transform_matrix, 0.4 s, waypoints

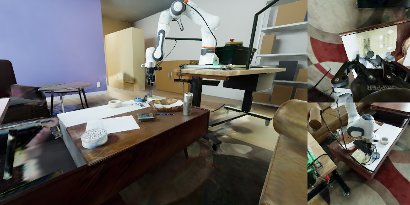R 451 -280 153, 1 1 -100, 2 100 1, 62. Camera 1119 895 330, -50 -83 -26, -86 51 0
matrix: -1.000 0.019 0.006 0.451 0.020 1.000 0.014 -0.280 -0.006 0.014 -1.000 0.153; gripper: 0.062

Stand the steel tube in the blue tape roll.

matrix: -1.000 0.027 -0.002 0.459 0.027 1.000 0.006 -0.259 0.002 0.006 -1.000 0.103
